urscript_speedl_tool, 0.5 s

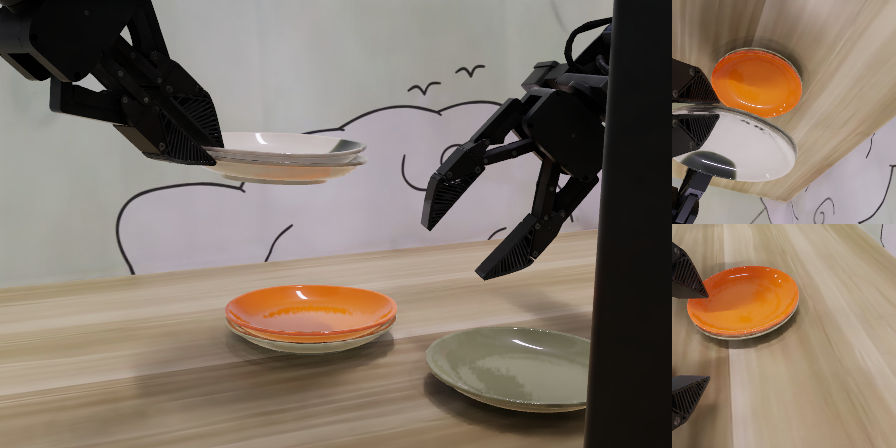R 107 170 703, -66 74 -9, 74 67 9, 65. L -102 68 604, 51 67 54, 45 -74 49, 8. Camera 252, 0 21 98, 100 0 0

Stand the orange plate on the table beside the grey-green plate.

speedl(in_tool([0.009, -0.007, -0.001, 0.00, 0.00, 0.00]), a=5) # right
rq_move(92) # right
speedl(in_tool([0.000, 0.000, 0.000, 0.00, 0.00, 0.00]), a=5) # left
rq_move(255) # left
